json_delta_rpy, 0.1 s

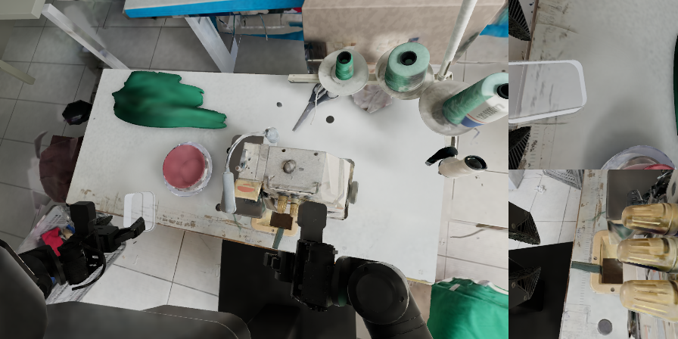R 82 -79 126, 0 43 -90, -12 -90 -42, 29. L 177 412 61, 49 13 -86, 0 -99 -15, 95. Camera 154 -211 858, 20 26 -94, 5 -96 -26

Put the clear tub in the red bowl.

{"left": {"position": {"x": -5.2, "y": -0.7, "z": 1.7}, "rotation": {"roll": 3.0, "pitch": -1.3, "yaw": -2.1}}}
